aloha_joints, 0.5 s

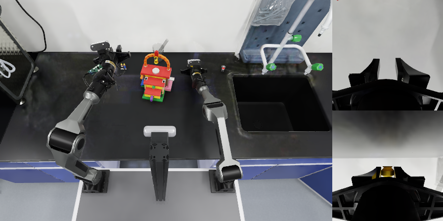R joints 9 160 -126 22 -10 -18, 708 -206 42, 94 7 -34, -7 100 1, 25. L joints -17 92 -80 63 17 -81, 498 198 379, 97 -4 -23, -2 97 -25, 30. Camera -199 -12 1038, 50 -2 -87, -1 -100 2
[-0.305, 1.602, -1.399, 1.097, 0.290, -1.412, 0.35, 0.162, 2.788, -2.191, 0.385, -0.170, -0.311, 0.29]

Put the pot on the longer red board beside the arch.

[-0.305, 1.602, -1.399, 1.097, 0.290, -1.412, 0.35, 0.201, 2.534, -1.926, 0.454, -0.189, -0.357, 0.00]
